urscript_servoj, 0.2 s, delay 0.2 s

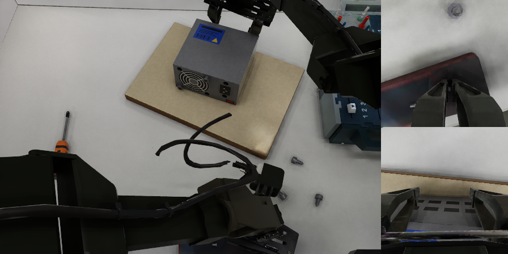R joints 18 56 -46 1 71 41, 577 -77 88, 15 9 -98, -37 -92 -14, 71. L joints -73 29 21 1 40 -53, 111 -82 26, 1 0 -100, -38 -92 0, 3. Camera 22 -6 677, 44 4 -89, 2 -100 -4
servoj([0.3171, 0.9800, -0.8112, 0.0177, 1.2330, 0.7183]) # right
rq_move(0) # right
servoj([-1.2739, 0.5051, 0.3682, 0.0134, 0.6930, -0.9277]) # left
rq_move(243) # left

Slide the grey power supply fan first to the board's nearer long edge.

servoj([0.3056, 0.9582, -0.7902, 0.0192, 1.1941, 0.7133]) # right
servoj([-1.2742, 0.5113, 0.3661, 0.0094, 0.6874, -0.9259]) # left
rq_move(255) # left
